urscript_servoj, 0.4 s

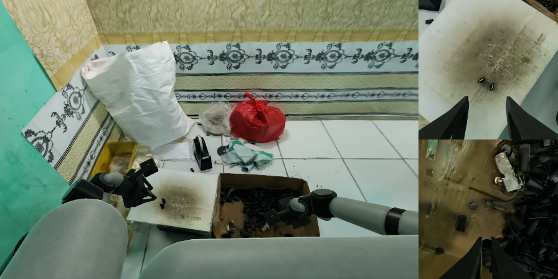R joints -13 45 -53 -84 -40 12 -48, 379 -222 55, 0 5 -100, 96 28 1, 9. L joints 28 50 15 -127 -7 27 -67, 415 252 217, 24 -51 -83, -89 -45 2, 38. Torso joints 102. Base. Camera 62 60 818, 70 0 -71, -1 -100 -1
servoj([-0.2339, 0.7819, -0.9235, -1.4624, -0.7050, 0.2097, -0.8319]) # right
rq_move(230) # right
servoj([0.4825, 0.8664, 0.2609, -2.2156, -0.1208, 0.4632, -1.1719]) # left
rq_move(148) # left
set_torso([0.102])
set_base([0.000, 0.000, 0.0000])

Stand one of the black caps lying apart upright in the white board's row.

servoj([-0.2343, 0.7788, -0.7988, -1.4680, -0.4602, 0.1888, -0.9289]) # right
rq_move(248) # right
servoj([0.4278, 0.8034, 0.1801, -2.2307, -0.1293, 0.4939, -1.1405]) # left
rq_move(195) # left
set_base([0.000, 0.000, -0.0003])
